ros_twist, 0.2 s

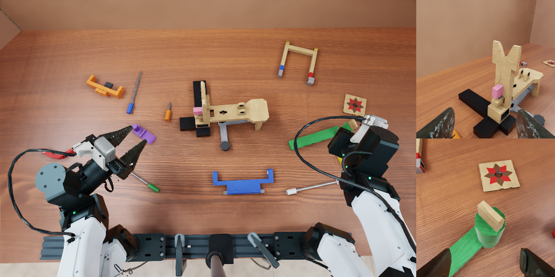R 290 -369 106, 69 -34 -64, -44 -90 0, 56. L 258 202 208, 72 -70 -3, -70 -72 -1, 49. Camera 62 30 787, 31 0 -95, -1 -100 0

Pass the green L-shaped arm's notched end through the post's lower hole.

right_twist: {linear: {x: 0.001, y: -0.002, z: -0.002}, angular: {x: 0.01, y: 0.00, z: -0.01}}
right_gripper: {position: 0.056}
left_twist: {linear: {x: 0.002, y: -0.001, z: -0.002}, angular: {x: 0.00, y: 0.01, z: -0.01}}
left_gripper: {position: 0.050}
